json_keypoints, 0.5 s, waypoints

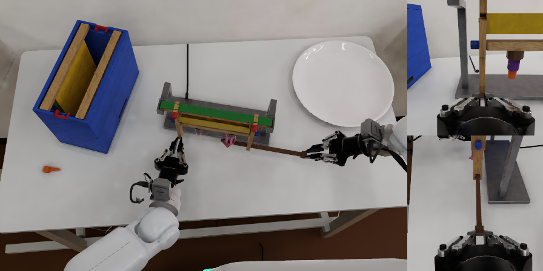R 497 -273 55, 14 63 -76, 98 -21 1, 16. L 555 86 48, 92 -19 -34, -20 -98 1, 10. Camera 108 26 1081, 40 -1 -91, -2 -100 0
{"right": {"points": [480.2, -348.7, 146.7, 479.7, -269.1, 55.1, 514.8, -276.4, 55.6]}, "left": {"points": [444.2, 109.3, 88.2, 551.8, 71.8, 47.8, 557.8, 100.9, 47.6]}}

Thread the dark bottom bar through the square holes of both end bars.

{"right": {"points": [483.6, -334.2, 147.2, 490.7, -256.1, 55.8, 510.3, -260.2, 56.1]}, "left": {"points": [444.2, 109.3, 88.2, 552.8, 76.6, 47.8, 556.8, 96.2, 47.7]}}
